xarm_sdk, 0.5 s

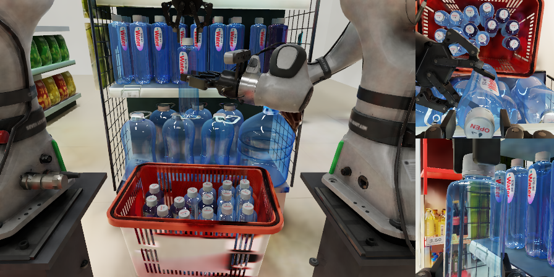R 381 35 602, 47 88 9, 88 -48 1, 58. L 379 34 705, 1 0 -100, 0 100 0, 50. Camera -424 -1 735, 92 -3 -39, -3 -100 1
right.set_servo_cartesian([381.1, 35.3, 601.6, 5.2, -84.9, -123.6])
right.set_gripper_position(555)
left.set_servo_cartesian([379.0, 34.4, 705.5, -179.8, 0.6, 179.8])
left.set_gripper_position(480)

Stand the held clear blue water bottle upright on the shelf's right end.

right.set_servo_cartesian([396.3, -11.5, 621.9, -3.7, -84.0, -121.0])
right.set_gripper_position(169)
left.set_servo_cartesian([365.8, 38.7, 723.3, -179.9, 0.1, 180.3])
left.set_gripper_position(685)
